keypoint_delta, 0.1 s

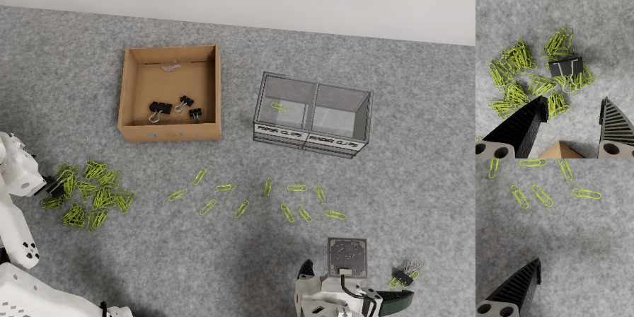R 99 459 -4, 2 87 49, 100 2 -8, 111. L -284 421 118, -2 100 2, -69 -3 73, 42. Camera 497, -3 95 31, 100 3 0

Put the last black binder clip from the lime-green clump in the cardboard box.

L487513496497501494511499496
